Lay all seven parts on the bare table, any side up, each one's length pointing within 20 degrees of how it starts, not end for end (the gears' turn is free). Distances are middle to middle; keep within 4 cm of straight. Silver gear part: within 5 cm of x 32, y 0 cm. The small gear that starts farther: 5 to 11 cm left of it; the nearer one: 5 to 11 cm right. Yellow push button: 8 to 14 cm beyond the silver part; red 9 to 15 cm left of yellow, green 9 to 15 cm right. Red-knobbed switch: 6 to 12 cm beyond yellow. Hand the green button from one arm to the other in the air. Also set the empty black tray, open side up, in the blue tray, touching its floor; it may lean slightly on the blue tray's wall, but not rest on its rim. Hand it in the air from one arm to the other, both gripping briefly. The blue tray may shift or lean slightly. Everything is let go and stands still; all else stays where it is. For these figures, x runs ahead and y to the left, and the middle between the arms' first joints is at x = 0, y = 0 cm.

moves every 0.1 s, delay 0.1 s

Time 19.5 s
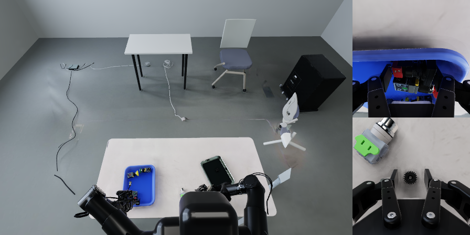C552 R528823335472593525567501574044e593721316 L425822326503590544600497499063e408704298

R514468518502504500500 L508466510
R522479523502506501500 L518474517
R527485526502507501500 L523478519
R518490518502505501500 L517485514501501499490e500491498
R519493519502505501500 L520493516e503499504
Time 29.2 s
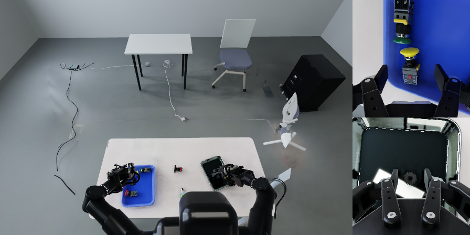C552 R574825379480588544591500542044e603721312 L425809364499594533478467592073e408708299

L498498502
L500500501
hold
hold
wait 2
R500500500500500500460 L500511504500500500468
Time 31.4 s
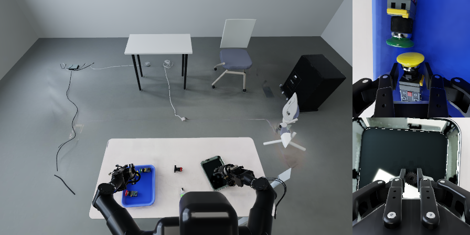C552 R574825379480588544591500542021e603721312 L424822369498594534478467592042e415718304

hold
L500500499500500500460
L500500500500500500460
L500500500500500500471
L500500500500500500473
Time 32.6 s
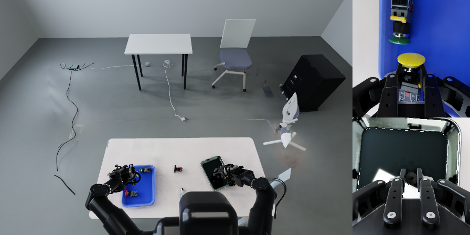C552 R574825379480588544591500542021e603721312 L429812364498594533478467592028e411710301

L521486497
L523493499501502499490
L530497498
L541497497501502498490
L529498498
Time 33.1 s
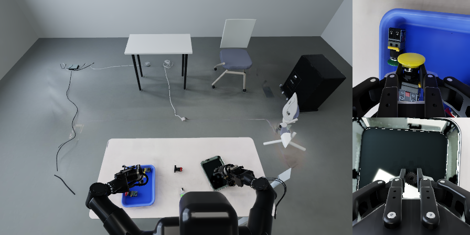C552 R574825379480588544591500542021e603721312 L443808362500594534479467592028e412709303

L527499498500502498490
L532499498
L541499497501502498490e517499516
L529499498e514495513
L526498499
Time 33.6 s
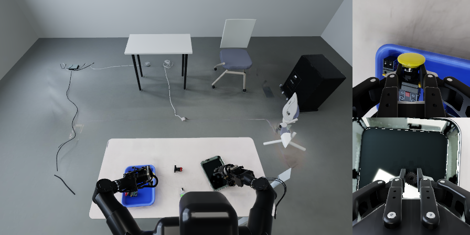C552 R574825379480588544591500542021e603721312 L458809360503594534480467592028e418710308

L532499498500501499490
L541499496500503497490
L527500497e517496512
L527499498e520494513
L532498500502502500490
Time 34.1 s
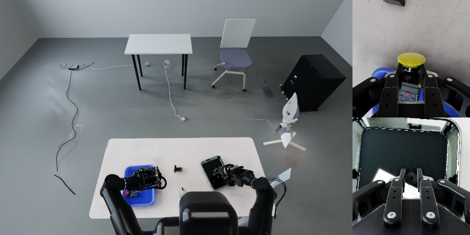C552 R574825379480588544591500542021e603721312 L471809359505594534480468592028e426710314

L539498498501503499490
L527499498e522494511
L526498500
L531499500501501499490
L539498498501502498490
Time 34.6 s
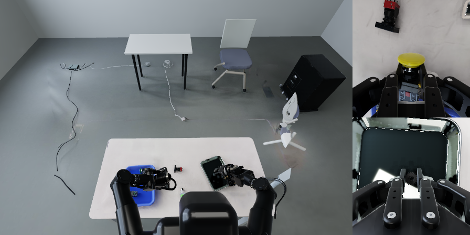C552 R574825379480588544591500542021e603721312 L487809357507594534482467593028e437710319

L526498499e523495507
L526501500
L531503501501502499490
L539504498501502498490
L526503498e527496504
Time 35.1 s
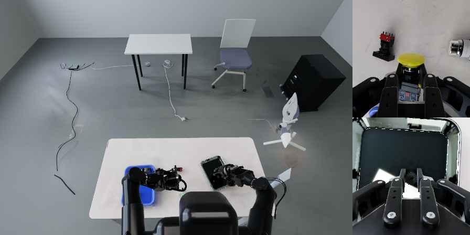C552 R574825379480588544591500542021e603721312 L503810356509593535483467593028e449711322

L517510502e525496502
L509514510502502500490
L509516507
L506515504
L505510502e513501500
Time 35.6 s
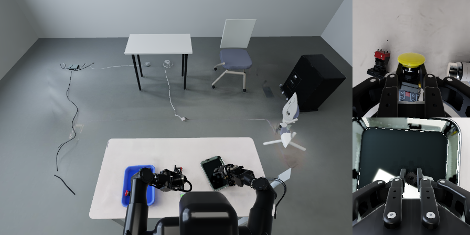C552 R574825379480588544591500542021e603721312 L509816358511593535484467593028e458714323

L502508502e511499500
L501506505
L500507504
L500507503
L500507503
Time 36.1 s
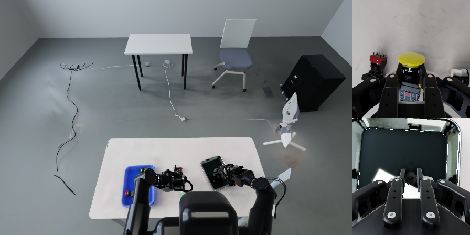C552 R574825379480588544591500542021e603721312 L509820359511593535484467593028e462715322

L500507503
L501504501
hold
hold
hold
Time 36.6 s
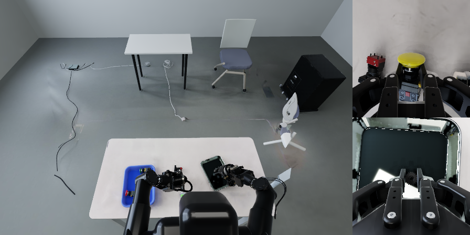C552 R574825379480588544591500542021e603721312 L509822360511593535484467593028e462717322

hold
L500500501500500500522
L500500501500500500522
L500500500500500500519
hold
hold
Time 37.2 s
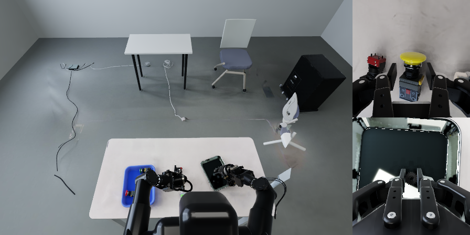C552 R574825379480588544591500542021e603720312 L509822360511593535484467593049e462716322

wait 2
R495484498 L500483494
R491469496500498500490 L500467489
R480469493501495501490 L487468495
R473479489501494501490 L473478501
R467485485501493502490 L464484504501500501500
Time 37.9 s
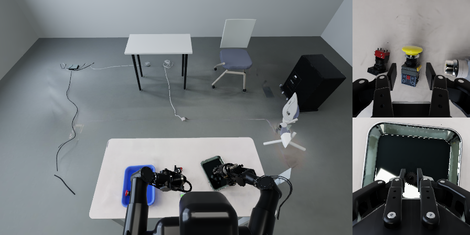C552 R567815375478588543588500547021e606714312 L504812357511593535484467593049e456708323

R480490492501496501490 L478491502e493480499
R480495491501496501490 L477496504e495483499
R473496488501495501490 L470498507501501502500
R465496484501493501490 L461499509
R475497490501495501490 L475499505
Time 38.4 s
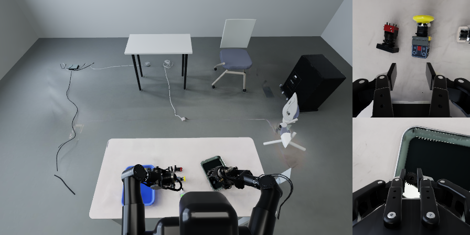C552 R555812369473587542584500554021e605712312 L490809359510593536486466593049e448701322

R476497489500495501490e498504501 L474499506
R471497487501494501490e497505502 L469499506500500501500
R465498482500493501490 L460499508
R476499487500495501490 L474499505
R475498488501495501490 L474500506501499501500
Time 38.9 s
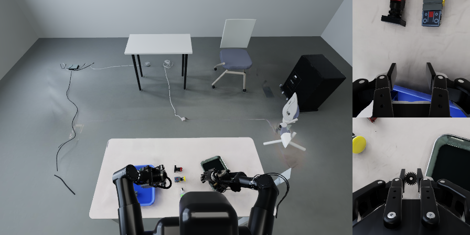C552 R543812362468586539578501562021e602713314 L476809362508593536486466593049e440698320

R471498487501494501490 L469500507
R464497482501493501490 L461500507500500502500
R476497489501495501490 L472500505
R475497488500495501490 L474499506
R471497487501494501490 L469499508501499501500
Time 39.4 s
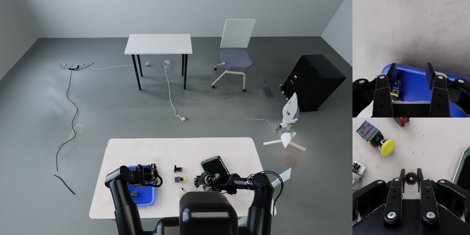C552 R531811356464585538573500568021e597714316 L463809364508593536488465593049e434696317

R464497482501493502490 L460499509
R476498488500495501490 L473500505
R475498488500495501490 L475500505
R470497486501494501490 L474500505500500501500
R464496481501493501490 L467500506
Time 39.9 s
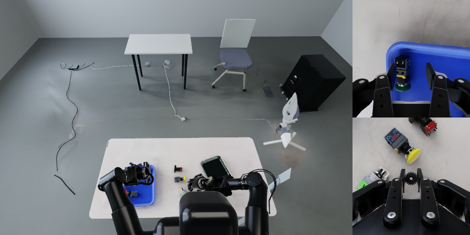C552 R517810349459584535566500575021e591716318 L448809367506593537488464592049e429696315

R476497488500495501490 L480500504e489503495
R476498488500495501490e488506502 L485500503e491503495
R472498486501494500490 L487500503501500500500
R464498480501493501490 L483500504
R477499488500496501490 L488500502
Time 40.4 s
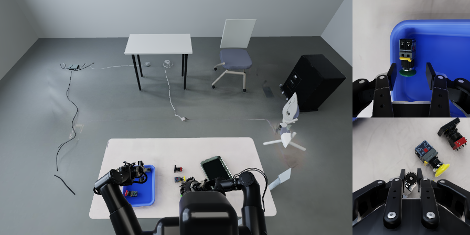C552 R503809342455583532558500581021e583719319 L440809369506592538488463592049e426697313

R478502488500496501490 L494500500
R473506486501494501490 L498500500
R467508482501492501490
R479505488500496500490
R491513493500497500490
